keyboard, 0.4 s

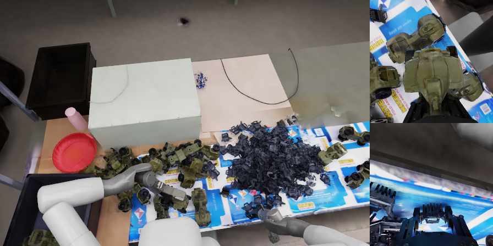R 338 1335 211, -18 94 29, -86 0 -51, 43. L -74 1164 239, 40 90 -16, -36 0 -93, 26. Camera 1352, -1 87 49, 100 1 0

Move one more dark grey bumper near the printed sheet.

R> x3 L> x26
